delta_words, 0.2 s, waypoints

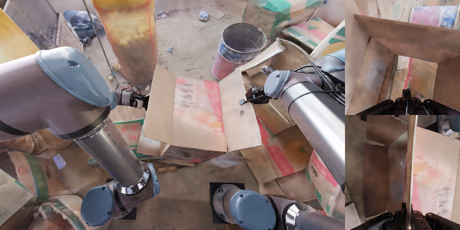R 307 550 318, -60 80 3, -79 -60 5, 5. L -76 707 402, 93 35 4, 33 -90 30, 0. Camera 945, -1 91 42, 100 1 0

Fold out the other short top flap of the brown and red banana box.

R tipaway 0 close 4 L right 10 down 2 near 21 tipnear 1 cw 2 tipright 2 close 1
